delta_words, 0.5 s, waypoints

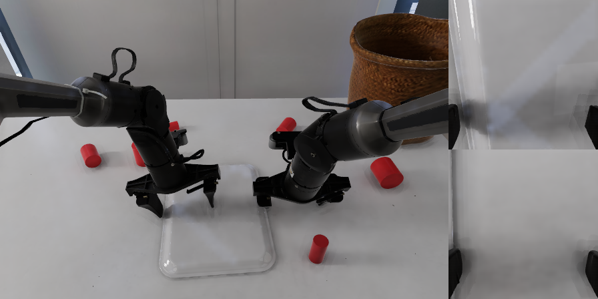R 123 457 392, 0 93 36, 100 -1 3, 99. L -83 447 374, 20 98 2, 98 -20 3, 99. Camera 472, -2 64 77, 100 2 0

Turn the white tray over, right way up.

R left 10 down 3 near 4 tipnear 1 ccw 1 tipright 1 open 1 L right 9 down 4 tipnear 1 open 1
